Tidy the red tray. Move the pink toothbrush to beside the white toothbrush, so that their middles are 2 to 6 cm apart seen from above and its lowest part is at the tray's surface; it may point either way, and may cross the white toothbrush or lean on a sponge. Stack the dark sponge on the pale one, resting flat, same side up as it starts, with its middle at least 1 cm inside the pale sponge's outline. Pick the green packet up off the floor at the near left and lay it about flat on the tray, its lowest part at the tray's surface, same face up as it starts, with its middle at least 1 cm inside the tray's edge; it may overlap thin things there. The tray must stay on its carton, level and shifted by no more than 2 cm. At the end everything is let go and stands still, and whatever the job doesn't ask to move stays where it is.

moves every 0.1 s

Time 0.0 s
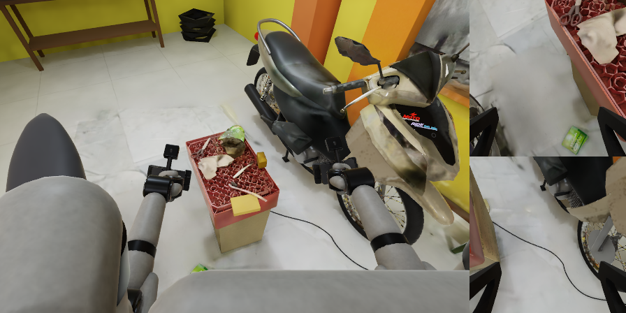C546 R585654386511566575598479505089e576602268 L446659382488568573598519498089e456603265

B503496503
R500499502 L500502498 B506492509
R500498502 L501502498 B509488513
B511485514
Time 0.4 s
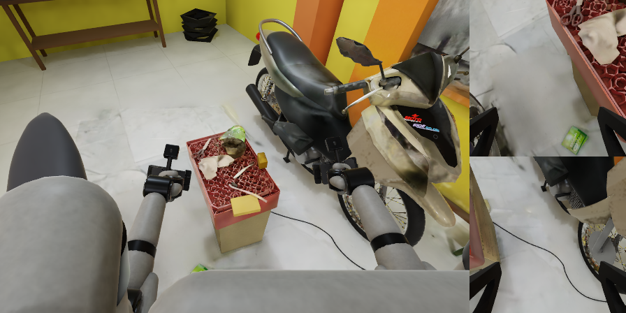C546 R585654386511566575598479505089e576602268 L446659382488568573598519498089e456603265

B512484515
B512484515
B512484515
B512484516
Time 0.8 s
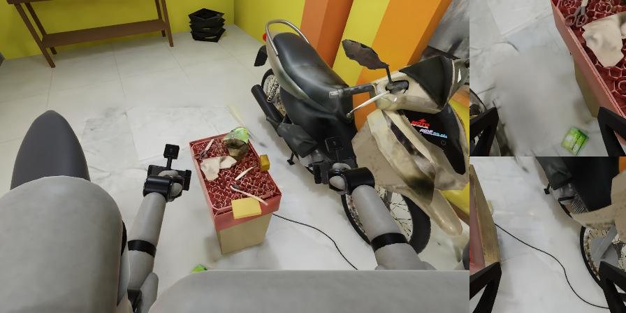C546 R585654386511566575598479505089e576602268 L446659382488568573598519498089e456603265

B512484516
B512484516
B512484515
B512484515
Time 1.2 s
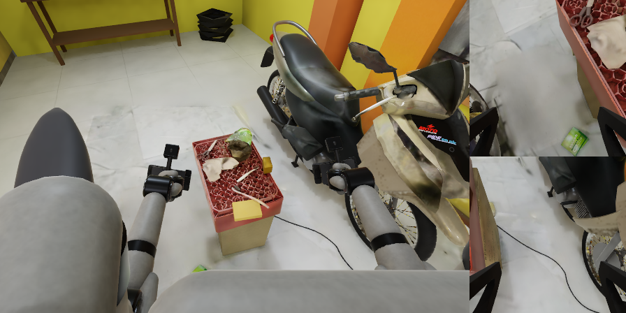C546 R585654386511566575598479505089e576602268 L446659382488567573598519498089e456603265

B512484515
B512484515
B512484515
B512484515
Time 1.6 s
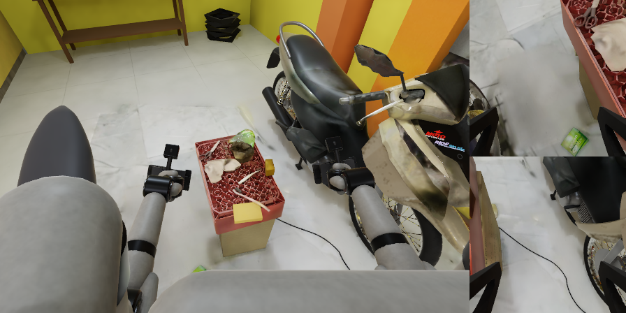C546 R585654386511566575598479505089e576602268 L446659382488567573598519498089e456603265

B512484516
B512484516
B512484516
B511484515
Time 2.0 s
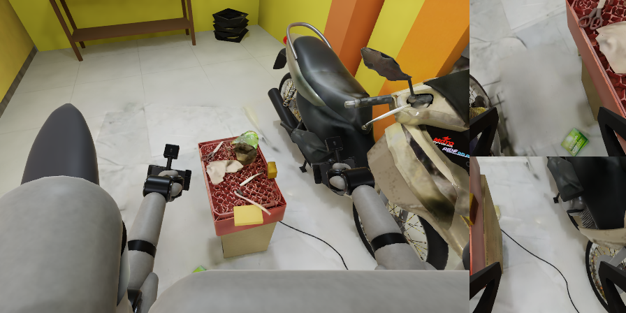C546 R585654386511566575598479505089e576602268 L446659382488567573598519498089e456603265

B511484515
B511484515
B512484515
B512484516
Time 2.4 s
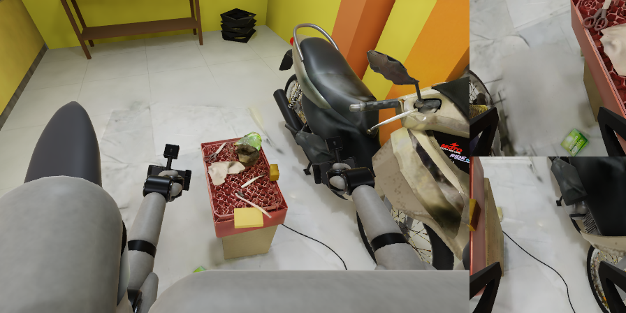C546 R585654386511566575598479505089e576602268 L446659382488567573598519498089e456603265

B512484515
B512484515
B512484515
B512484515
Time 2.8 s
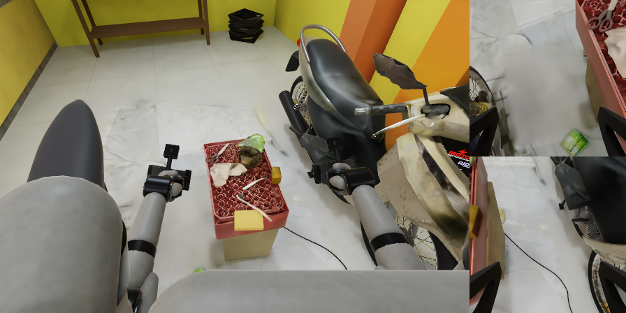C546 R585654386511566575598479505089e576602268 L446659382488567573598519498089e456603265

B512484516
B512484516
B511484516
B511484515
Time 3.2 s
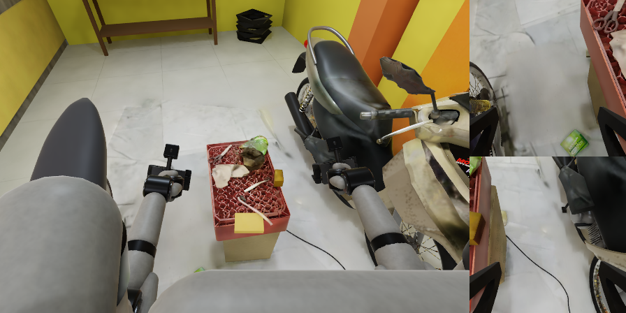C546 R585654386511566575598479505089e576602268 L446659382488567573598519498089e456603265

B511483515
B512483515
B512483515
B512484516
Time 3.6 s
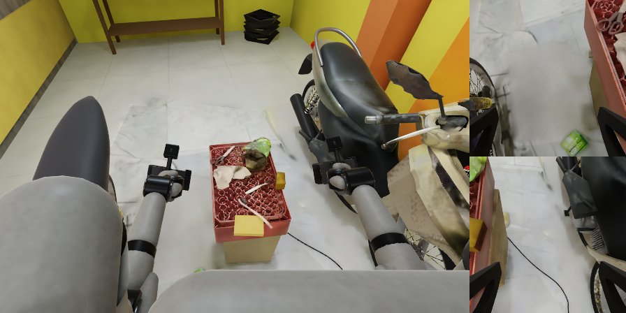C546 R585654386511566575598479505089e576602268 L446659382488567573598519498089e456603265

B512484515
B512484515
B511484515
B511484515
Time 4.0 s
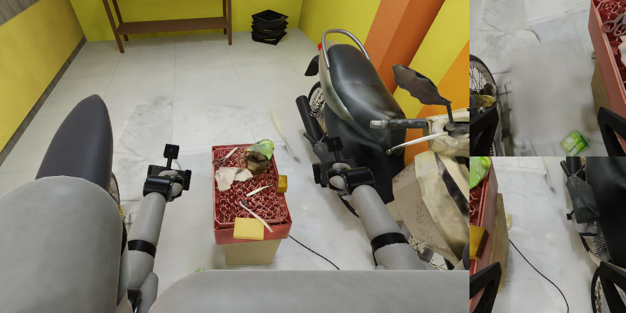C546 R585654386511566575598479505089e576602268 L446659382488567573598519498089e456603265

B511484516
B512484516
B512484516
B512484515
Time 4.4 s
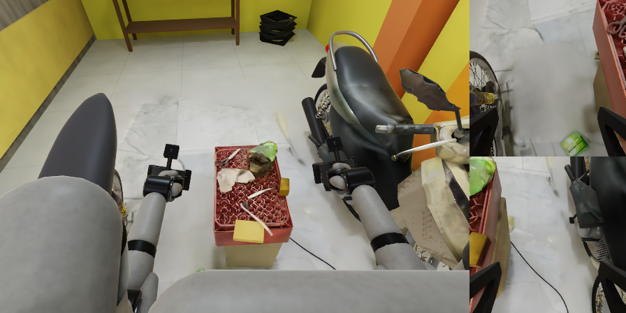C546 R585654386511566575598479505089e576602268 L446659382488567573598519498089e456603265

B512484515
B511484515
B511483515
B511483515
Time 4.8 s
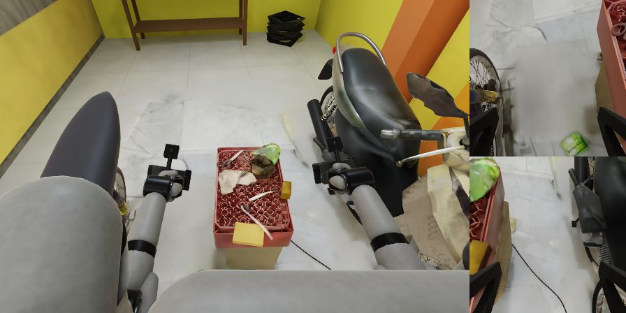C546 R585654386511566575598479505089e576602268 L446659382488567573598519498089e456603265

B511483515
B512484516
B512484516
B512484516
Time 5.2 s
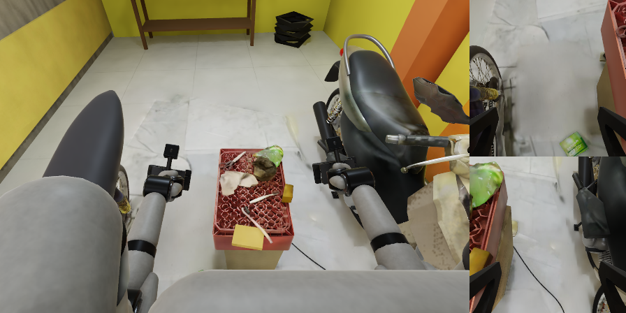C546 R585654386511566575598479505089e576602268 L446659382488567573598519498089e456603265

B512484516
B511484515
B511484515
B511484515
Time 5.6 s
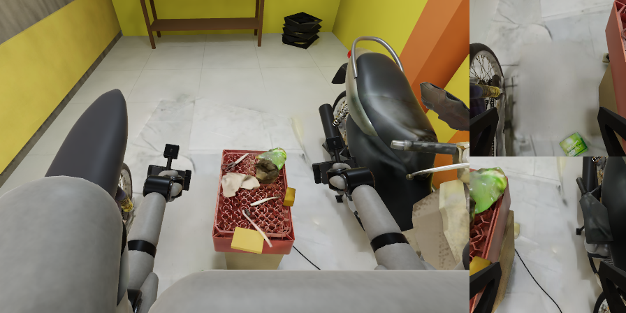C546 R585654386511566575598479505089e576602268 L446659382488567573598519498089e456603265

B511483515
B511483515
B512483515
B512484515
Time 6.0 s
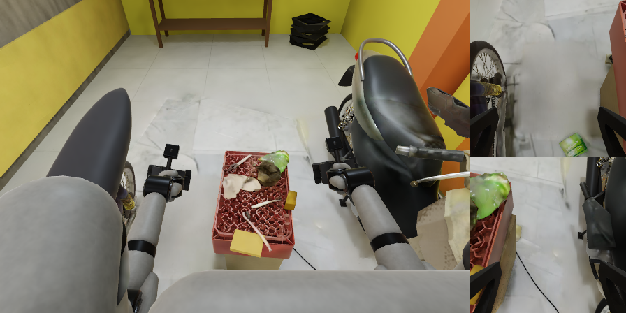C546 R585654386511566575598479505089e576602268 L446659382488567573598519498089e456603265

B512484516
B511484516
B511484516
B511483515
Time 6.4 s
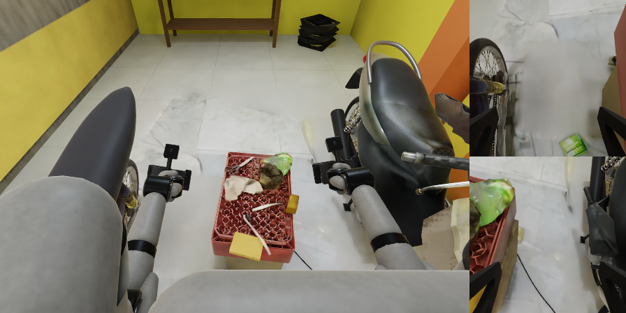C546 R585654386511566575598479505089e576602268 L446659382488567573598519498089e456603265

B511483515
B511483515
B511484515
B508488511
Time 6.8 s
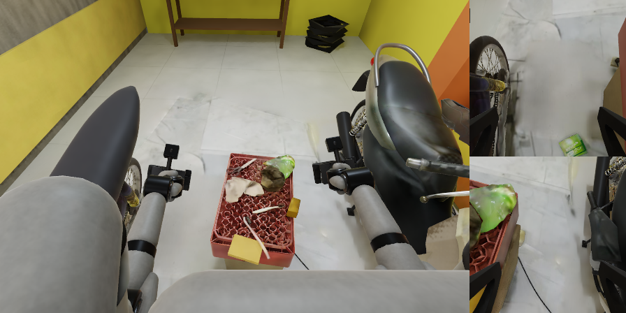C546 R585654386511566575598479505089e576602268 L446659382488567573598519498089e456603265

B506492506
B503496503
hold
hold
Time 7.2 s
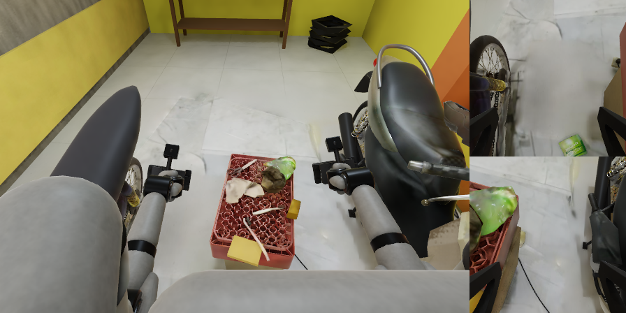C546 R585654386511566575598479505089e576602268 L446659382488567573598519498089e456603265

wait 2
R495505496499503502500 L496513494496498497500
R490510492497506504500 L492527487492496494500
R487512490496507505500 L490533483490495493500
R487515487496508505494 L492532483490495493500
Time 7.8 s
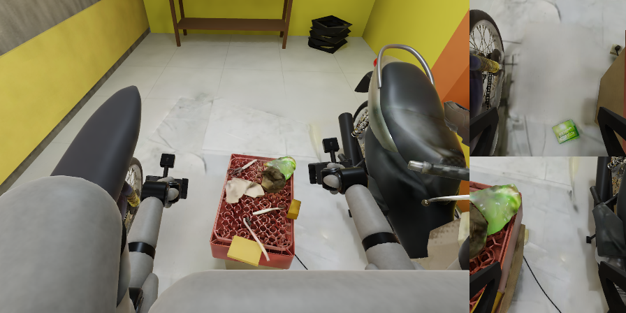C546 R581656384513568572598483498088e571603269 L443670376490576565599513501089e457603266

R488515486496509506494e473508496 L493530487491494492500
R487514488496508506500e471508496 L493528488491494493500
R485514488496507506500 L495530487491495493500
R484515488496508506500 L496531488492496493500
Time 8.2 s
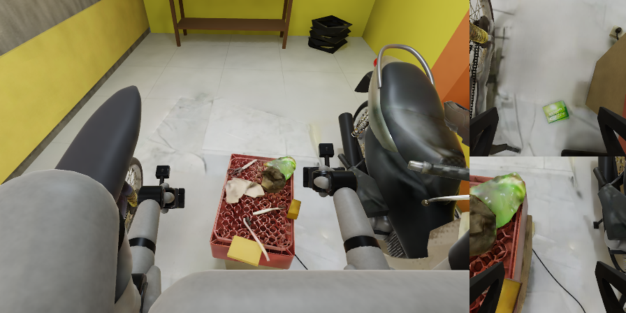C546 R576660381515572568599490489083e562605268 L440682370493584553600504508089e458601271

R489514487496508504500 L496528490493496494500
R487516486495508505494e469502499 L497527492495498497500
R484519484495510507494e463501499 L499528493497500499500
R485515488496507506500 L500520495
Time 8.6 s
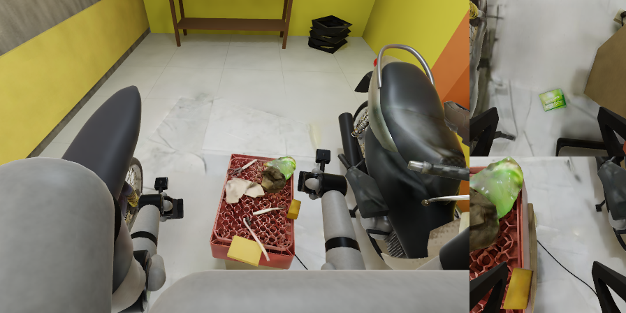C546 R572664377518576563597495478077e552606268 L438693366494588547600501510089e459598278

R485513489496507506500 L499520495498500499500
R495509492497505503500 L500512500
R490513490496506504500e473507501 L505516499498500498500
R492512490497505503500e472508500 L506513502
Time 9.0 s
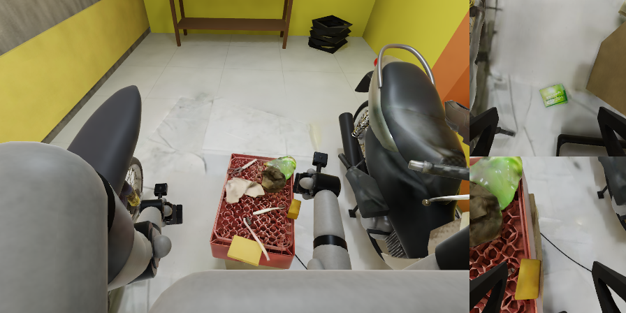C546 R568666374519579558595499470077e545605269 L437699363494589544599501510089e461592287

R487515491497507506493 L504526495498500499500
R487519488495509507493 L503533490498501499500
R493516491496507504500 L503528492497501499500
R496513494498503503500e484510502 L503519495
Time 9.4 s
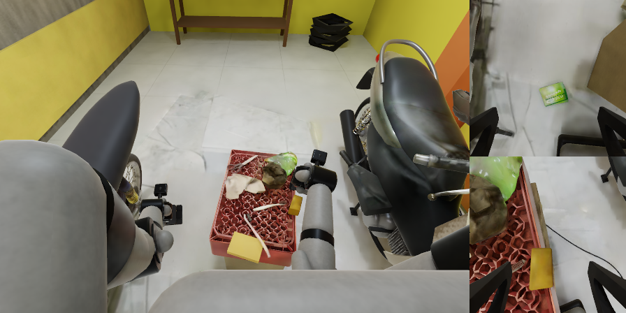C546 R564663372519582553593503462070e536603270 L437700362495590543600501510089e462591288

R492520490497501501500e482513499 L501524492497500499500
R482529485494501501500 L502532487497500499500
R485526487495500501500 L502528492497500499500
R493518491497500501500 L503520494
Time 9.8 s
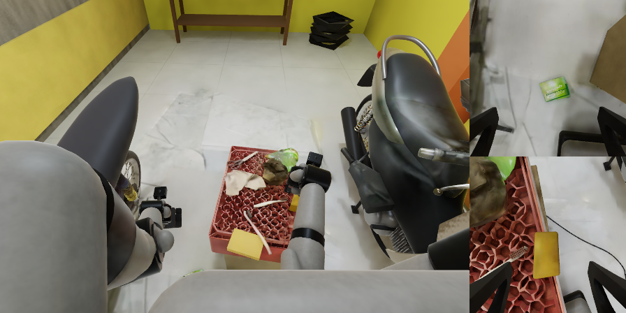C546 R560663368518585549592503462070e531602269 L436701359495592540600501510089e462592287

R495520492496501500500 L502522494498500499500
R490525491494500500500 L502527492497500499500
R488527491494500500500 L503530491496500499500
R493522492496500500500e490512501 L503521494
